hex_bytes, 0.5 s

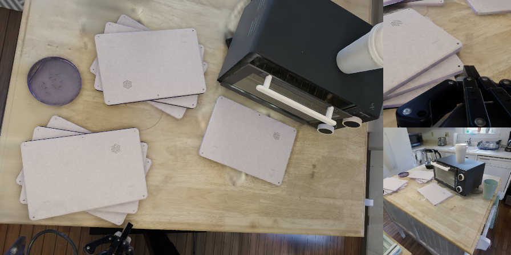R 32 690 -180, 49 45 74, 84 -2 -54, 2. Camera 735, 26 96 8, 97 -26 0

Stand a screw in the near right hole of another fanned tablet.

7FF7FB800800800800FF9
